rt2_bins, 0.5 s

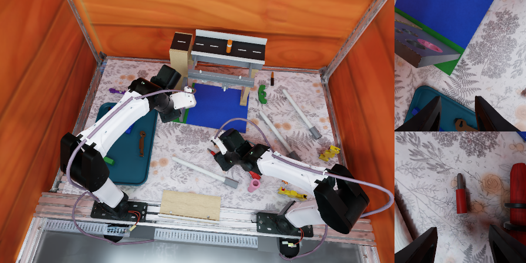R 233 -60 61, 36 35 -87, 70 -71 1, 49. L 341 132 188, 35 -19 -92, -87 -41 -25, 33. Camera -135 19 940, 47 2 -88, 8 -100 2

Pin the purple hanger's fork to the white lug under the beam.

0 138 140 117 129 129 138 117 129 128 129 127 127 128 160
